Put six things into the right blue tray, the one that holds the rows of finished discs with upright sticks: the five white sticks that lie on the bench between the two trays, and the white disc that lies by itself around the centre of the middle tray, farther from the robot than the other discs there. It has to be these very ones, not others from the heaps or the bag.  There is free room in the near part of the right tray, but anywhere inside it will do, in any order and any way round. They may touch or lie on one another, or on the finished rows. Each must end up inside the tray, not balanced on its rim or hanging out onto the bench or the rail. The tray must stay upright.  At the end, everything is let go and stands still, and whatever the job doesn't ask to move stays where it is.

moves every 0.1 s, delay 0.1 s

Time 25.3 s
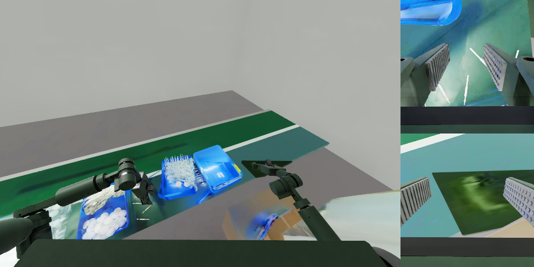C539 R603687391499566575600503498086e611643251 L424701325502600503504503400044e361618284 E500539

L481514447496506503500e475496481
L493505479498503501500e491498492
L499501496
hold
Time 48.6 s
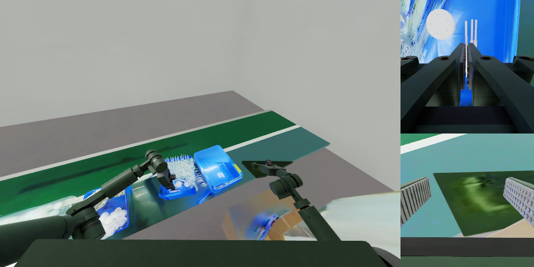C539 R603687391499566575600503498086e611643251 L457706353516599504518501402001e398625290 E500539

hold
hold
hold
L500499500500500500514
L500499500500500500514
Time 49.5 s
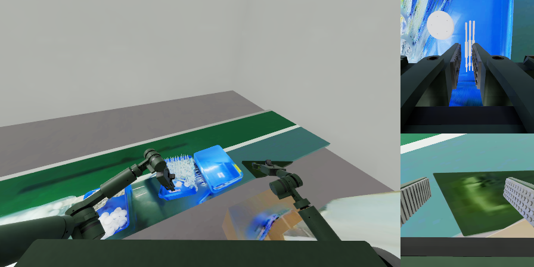C539 R603687391499566575600503498086e611643251 L456701353517598504518501402014e397625290 E500539

L494488500
L496492500
L497492500
L495488499
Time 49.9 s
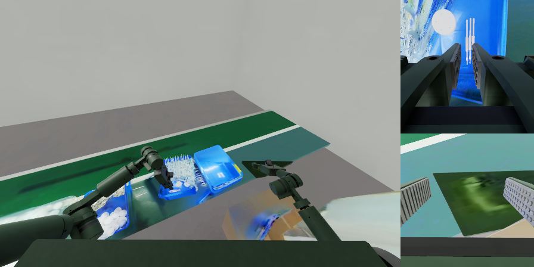C539 R603687391499566575600503498086e611643251 L454697353517598504518501402014e395624290 E500539

L495487499
L495488500
L495488500
L497491500
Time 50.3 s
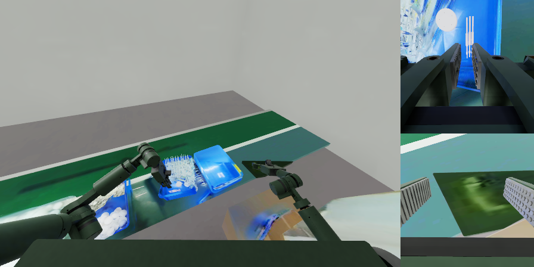C539 R603687391499566575600503498086e611643251 L451692352517598504518501402014e394624290 E500539

L499497500
hold
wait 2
L495502502501500501500e494498501
L482506504501498503500e479492505
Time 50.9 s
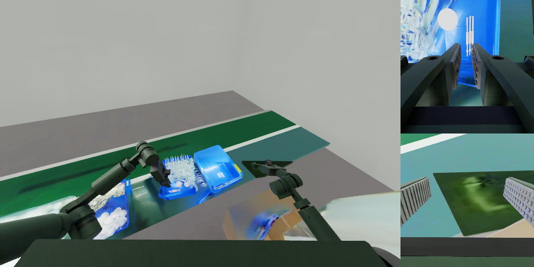C539 R603687391499566575600503498086e611643251 L450691353517598505518502402014e389622291 E500539

L464512505501495505500e461484508
L447517502500493506500e448476508
L434521495498491507500e442469505
L426522489497489507500e444465501
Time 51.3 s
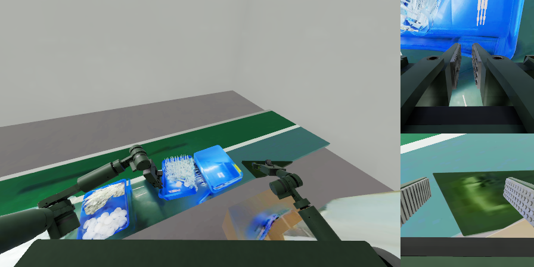C539 R603687391499566575600503498086e611643251 L430699353508600505528503404014e372613293 E500539

L427519483496488507500e450466497
L438514482495488506500e463471496
L461507488497492503500e478481496
L485502496e491493498
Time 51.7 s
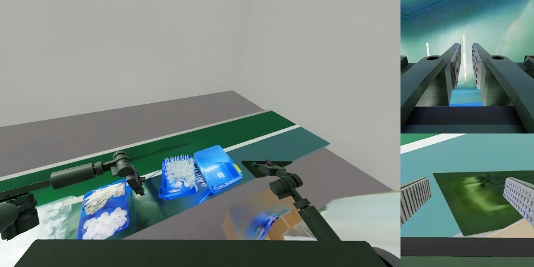C539 R603687391499566575600503498086e611643251 L405705346500600500543500410014e356602293 E500539

L497500499
hold
hold
hold
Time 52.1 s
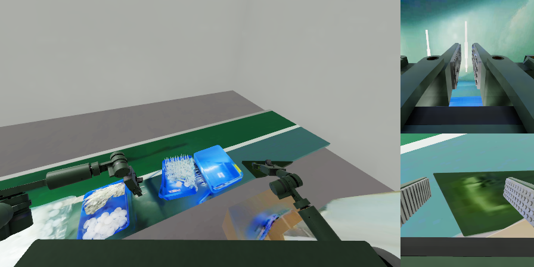C539 R603687391499566575600503498086e611643251 L404705346500600500544500410014e354601292 E500539

L500504500e502502500
L500512501e504505499
L500513500e504505499
L500506499e502502500
hold
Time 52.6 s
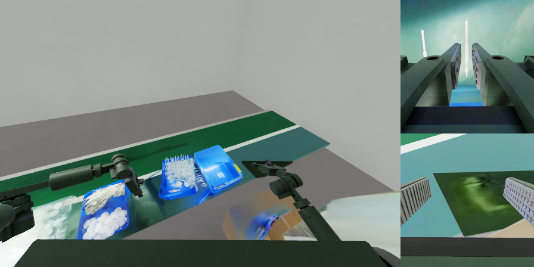C539 R603687391499566575600503498086e611643251 L404709346500600500544500410014e355603292 E500539

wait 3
L500500500500500500495
L500500500500500500495
L500500500500500500495
L500500501500500500495
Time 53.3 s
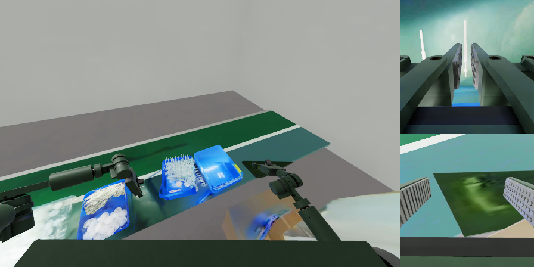C539 R603687391499566575600503498086e611643251 L404709345500600500544500410010e355603292 E500539

L499500501500500500495
L499500501500500500495
hold
hold
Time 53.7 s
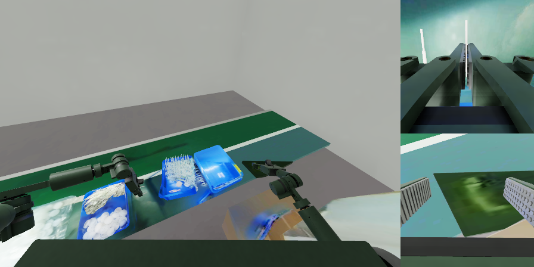C539 R603687391499566575600503498086e611643251 L404709346500600500544500410001e355603292 E500539

hold
L503495501500501500507
L507490502
L508489503e507511497
L508489503e508516495
L509493500
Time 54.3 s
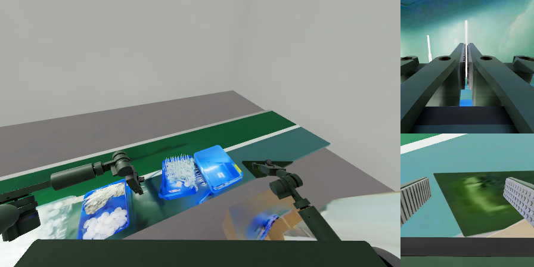C539 R603687391499566575600503498086e611643251 L407704347500600500543500410001e357605292 E500539

L504497500
Le502504498
Le502504498
hold
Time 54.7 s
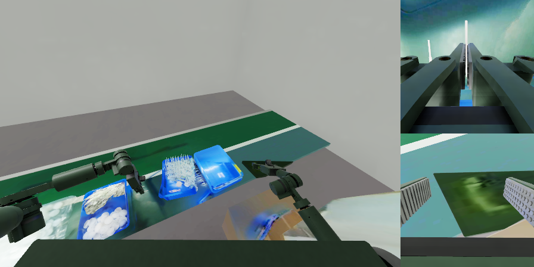C539 R603687391499566575600503498086e611643251 L408703347500600500543500410001e359607292 E500539

hold
hold
L511496504501502499500e507504502
L537487511502506497500e524514505
L563478514503510495500e543522507
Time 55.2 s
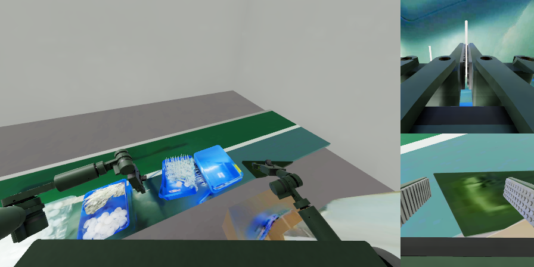C539 R603687391499566575600503498086e611643251 L415701349502600501539500408001e364610292 E500539

L573473512504511493500e551524506
L564474507503509493500e548519503
L541482502501506496500e533511501
L516493500e514504501
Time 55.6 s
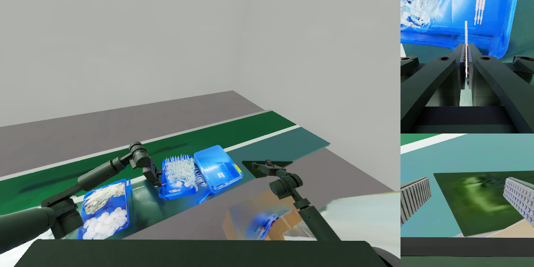C539 R603687391499566575600503498086e611643251 L439691353510599504527502404001e380617294 E500539

L503499500
hold
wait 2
L510510503500501498500e510505498
L532531508501504496500e531515493
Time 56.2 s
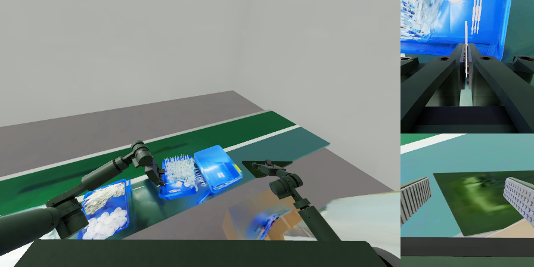C539 R603687391499566575600503498086e611643251 L443692353512599505525501403001e387619293 E500539

L546545505501507496500e546519488
L538536498500506497500e537514489
L517515496e515505495
L503502499
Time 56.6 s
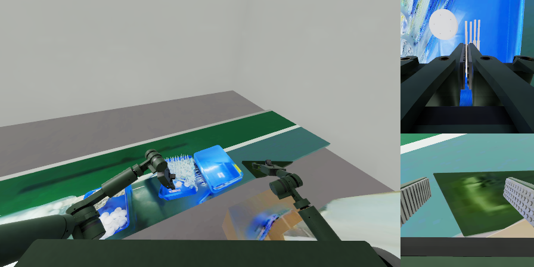C539 R603687391499566575600503498086e611643251 L457706354517598504518501402001e398624290 E500539

hold
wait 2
L500499500500500500514
L500499500500500500514
L498494500500500500512
